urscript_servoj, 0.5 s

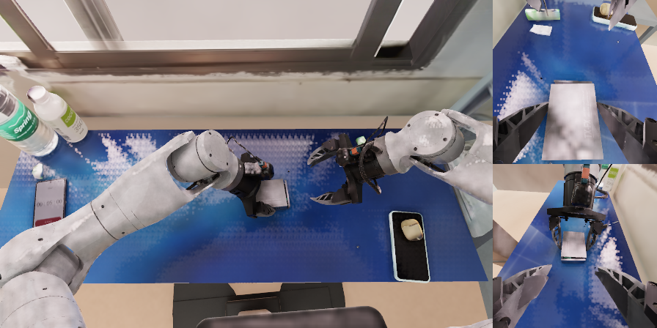R joints -10 -14 -15 -110 44 5 48, 327 -144 101, -1 71 -70, 100 1 0, 78. L joints 49 -54 -25 -102 -15 47 -50, 323 -45 25, -7 -57 -82, -99 -2 10, 75. Camera 99 26 794, 37 -2 -93, -6 -100 0
servoj([-0.1704, -0.2465, -0.2679, -1.9232, 0.7703, 0.0825, 0.8329]) # right
rq_move(4) # right
servoj([0.8635, -0.9447, -0.4333, -1.7855, -0.2691, 0.8136, -0.8762]) # left
rq_move(11) # left

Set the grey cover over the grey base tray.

rq_move(0) # right
servoj([0.8925, -0.8964, -0.3984, -1.8692, -0.2645, 0.7855, -0.7560]) # left
rq_move(60) # left
